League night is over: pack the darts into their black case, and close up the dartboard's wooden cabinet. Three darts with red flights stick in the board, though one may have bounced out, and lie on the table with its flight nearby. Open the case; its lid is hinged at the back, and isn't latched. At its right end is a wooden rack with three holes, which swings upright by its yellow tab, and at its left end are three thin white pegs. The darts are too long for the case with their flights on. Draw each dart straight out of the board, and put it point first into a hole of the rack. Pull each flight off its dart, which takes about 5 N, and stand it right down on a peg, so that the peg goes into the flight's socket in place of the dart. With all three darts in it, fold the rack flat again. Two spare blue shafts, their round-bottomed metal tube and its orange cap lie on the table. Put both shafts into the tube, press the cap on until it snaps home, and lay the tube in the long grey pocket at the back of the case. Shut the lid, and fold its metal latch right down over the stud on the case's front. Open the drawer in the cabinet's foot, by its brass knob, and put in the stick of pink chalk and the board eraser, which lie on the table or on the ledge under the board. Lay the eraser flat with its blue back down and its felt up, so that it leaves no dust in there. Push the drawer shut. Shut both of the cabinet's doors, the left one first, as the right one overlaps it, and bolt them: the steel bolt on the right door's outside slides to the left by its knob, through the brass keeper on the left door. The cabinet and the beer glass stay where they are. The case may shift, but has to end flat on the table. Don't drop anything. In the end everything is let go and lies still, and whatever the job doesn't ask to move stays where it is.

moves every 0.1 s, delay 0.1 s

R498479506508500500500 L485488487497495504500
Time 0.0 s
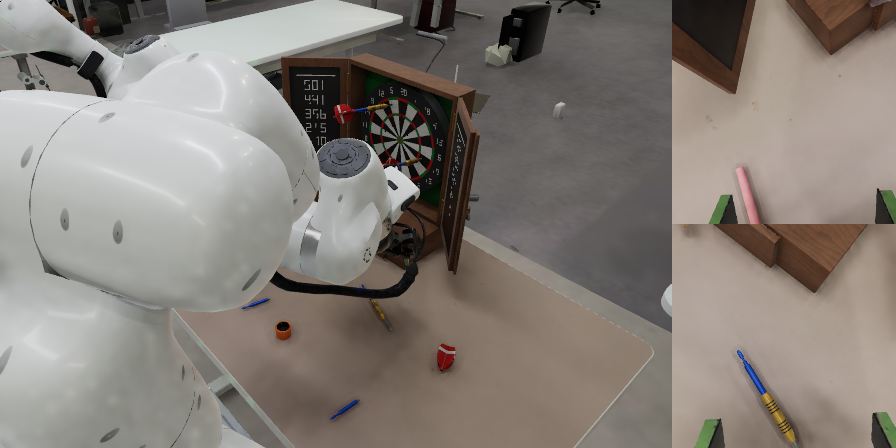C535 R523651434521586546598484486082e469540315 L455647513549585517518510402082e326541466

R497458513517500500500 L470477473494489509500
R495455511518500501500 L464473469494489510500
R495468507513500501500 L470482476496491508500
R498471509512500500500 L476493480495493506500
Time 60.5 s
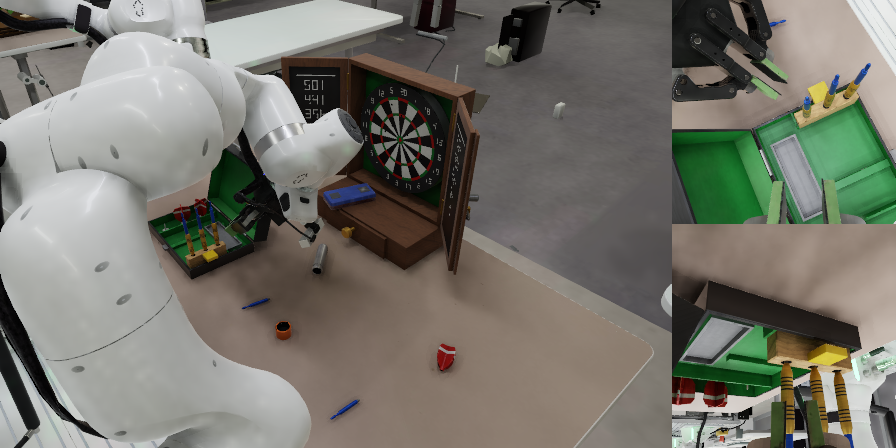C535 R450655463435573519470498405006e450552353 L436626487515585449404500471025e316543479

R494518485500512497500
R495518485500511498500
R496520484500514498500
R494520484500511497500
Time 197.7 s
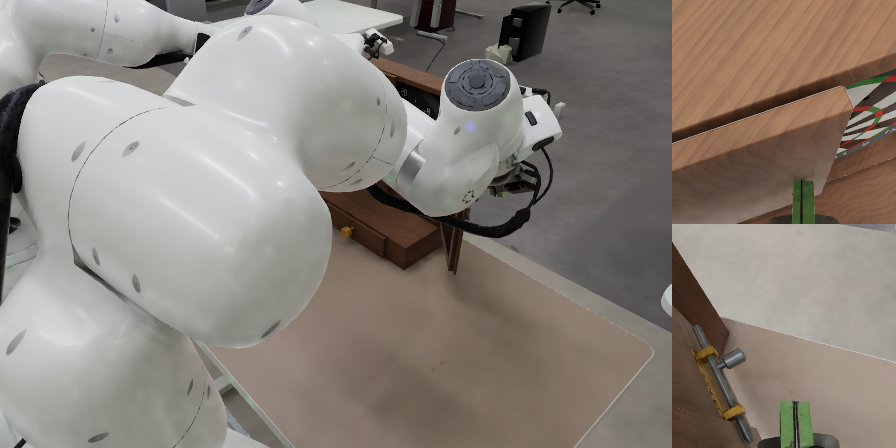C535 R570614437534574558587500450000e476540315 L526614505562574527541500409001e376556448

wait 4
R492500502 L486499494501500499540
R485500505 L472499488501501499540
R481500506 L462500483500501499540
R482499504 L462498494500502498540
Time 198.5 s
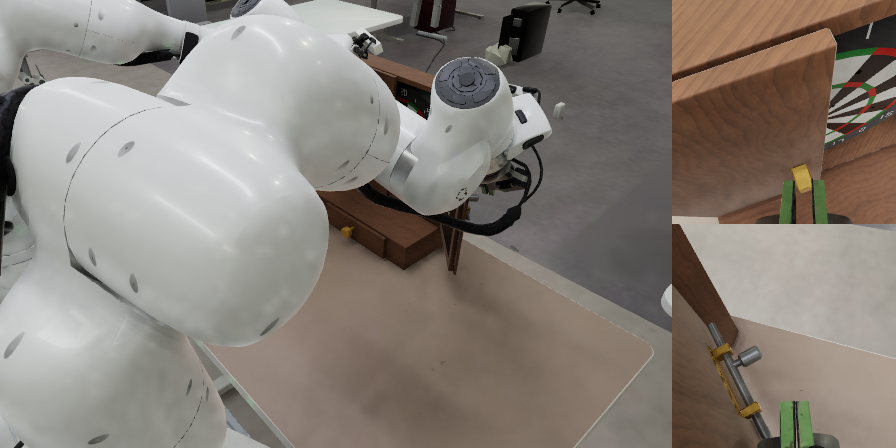C535 R566614439534574559587500450000e475540315 L519614502563573527540500408017e370552448

R480500504 L464495501501503497540
R478500504 L463497502501505496540
R487500502 L477499500501503498540
R483499505 L477498500501503498535
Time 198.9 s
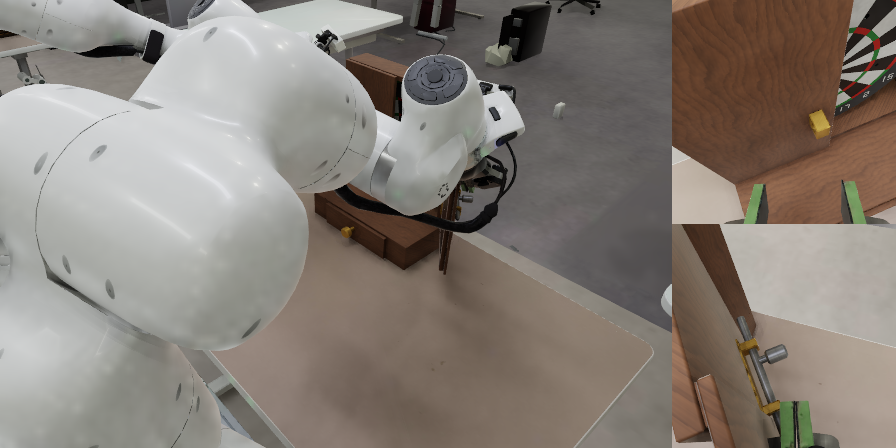C535 R558614440534574558587500450000e472540313 L505612502567570525536499407051e355546450

R476499508 L472494503501504497526
R466500512 L462495504501504495517
R480500507 L476500501501502497509
R486499508 L478496499501503497500
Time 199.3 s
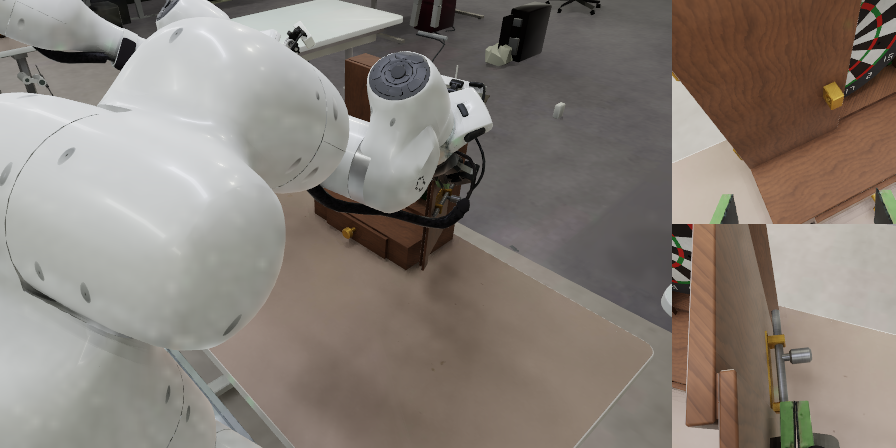C535 R548614444533574558587500450000e468540312 L494610504572566523532499405081e345544451

R481499513 L473494502501504497500
R472500519 L462496505501505496500
R485500511 L476499500501503498500
R490500512 L478497500500503497500
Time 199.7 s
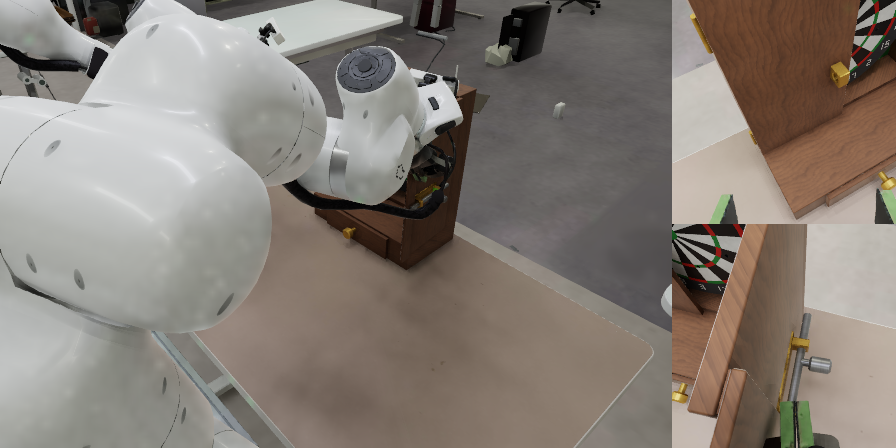C535 R540614449533574559587500450000e466540314 L483608505576562521527500404082e334543451

R486500519 L474496504501504497500
R478500527 L462495503501505496500
R489501515 L476497499500503497500
R492500516 L493500498
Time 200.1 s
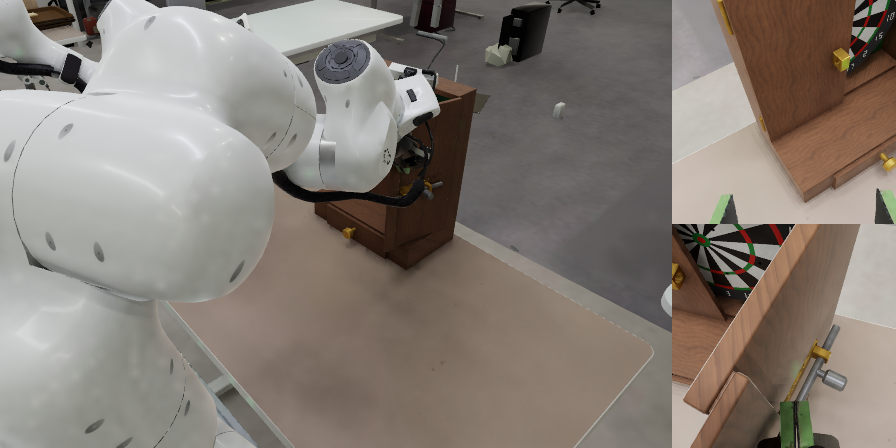C535 R533614457534574559587500450000e466540318 L472606506580558518522500402082e323543453

R489500524 L504502500
R485501530 L503501500
R491501530
R494500531
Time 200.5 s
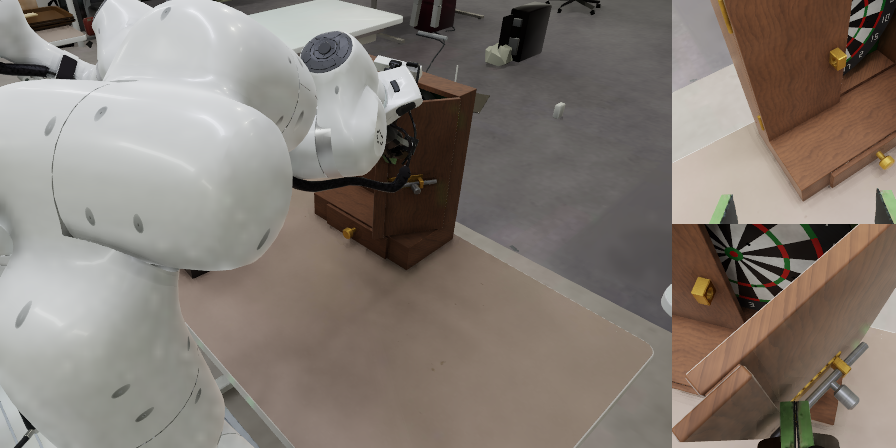C535 R528614466534574559587500450000e469540325 L471606506580557517521499402082e321543454

R494499532
R499500532
R502500533
R503500532
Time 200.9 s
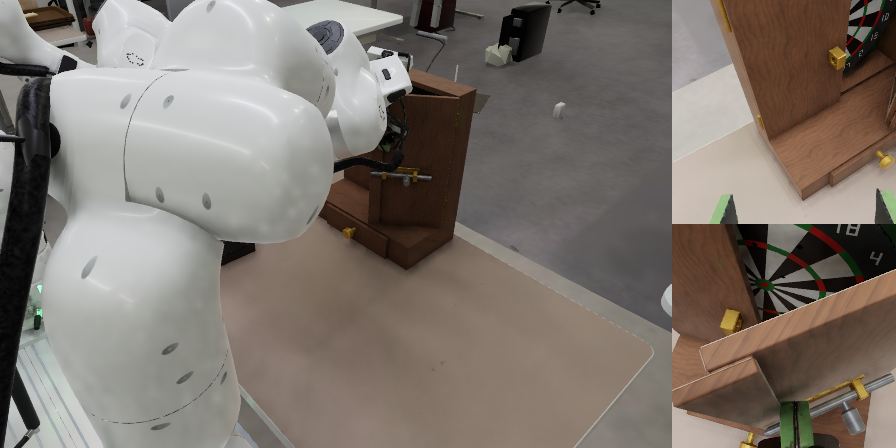C535 R527614479534574558587500450000e475542333 L471606506580558517521499402082e321543454

R505500528
R506499522
R505499520
R504499517
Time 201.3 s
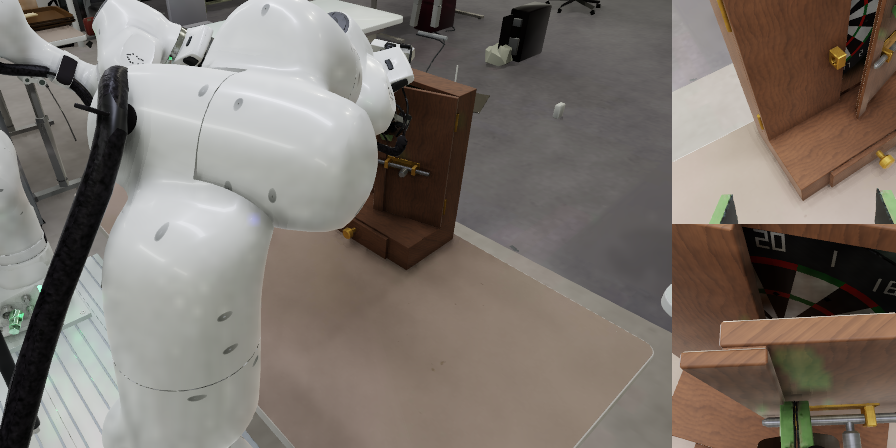C535 R529614490534574558587500450000e483545341 L471606506580558517521499402082e321543454

R503499513
R502499506
R502500505
R502500506
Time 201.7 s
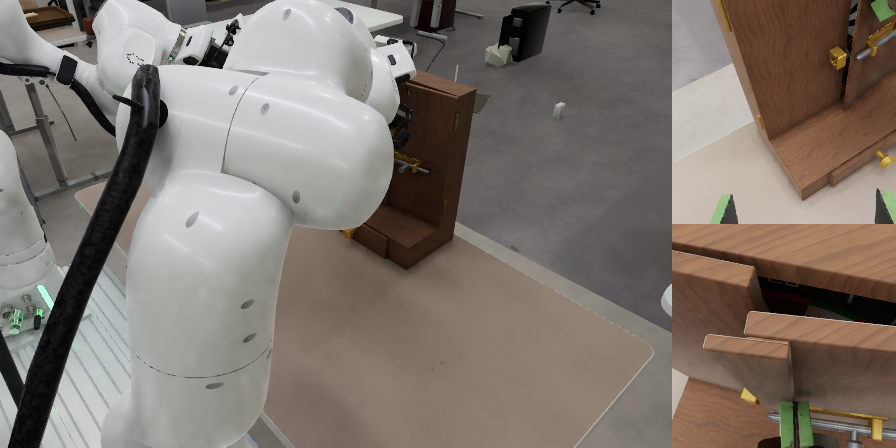C535 R530614494534574558587500450000e486547345 L471606506580558517521499402082e321543454

R503500508
R504500508
R502499505
R502499503
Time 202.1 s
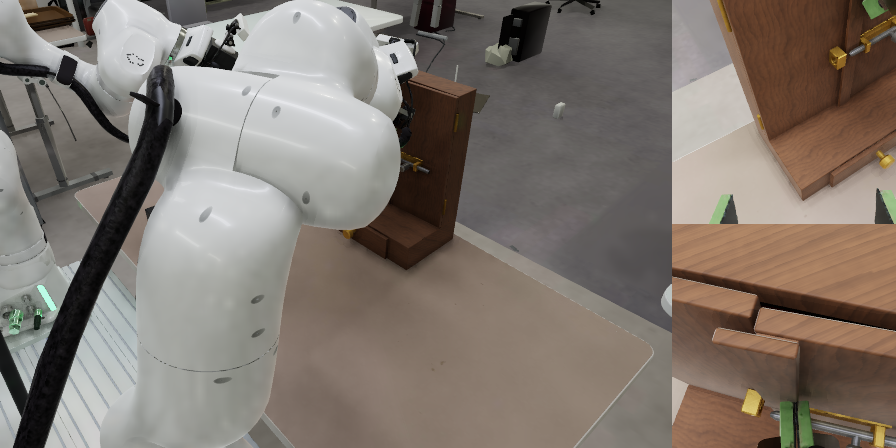C535 R532614497534574558587500450000e487548347 L471606506580558517521499402082e321543454

R501499502
R502500502
R502500502
R501500502
